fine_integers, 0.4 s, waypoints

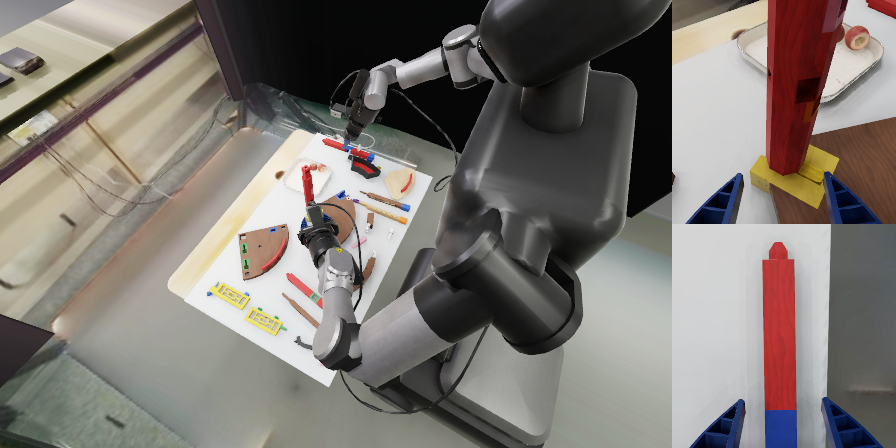R 486 -366 39, 35 2 -94, 4 -100 0, 45. L 421 3 57, 63 -64 -44, -68 -73 10, 47. Camera 104 436 910, 24 -45 -86, -88 -47 0
48575,-36617,3945,-30829,-662,-5577,4495,42051,333,5696,21977,-7866,13088,4729

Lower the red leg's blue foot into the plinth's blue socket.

49579,-36434,1482,-30822,-622,-5618,4378,42031,306,5697,21985,-7847,13089,4640
